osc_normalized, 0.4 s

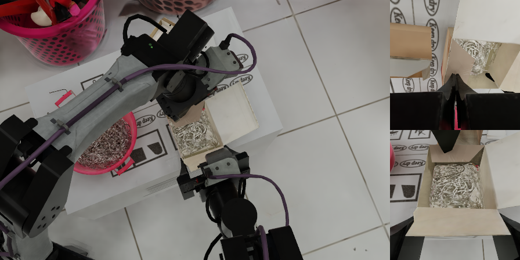R 304 17 25, 70 67 -23, 69 -72 0, 82. L 361 85 67, 13 -30 -95, -60 -79 17, 0. Camera 148 -29 966, 20 8 -98, 38 -92 0

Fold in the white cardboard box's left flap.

[0.001, 0.000, 0.007, 0.008, -0.003, 0.001, -1.00, 0.000, 0.000, 0.000, 0.006, 0.007, 0.000, 1.00]
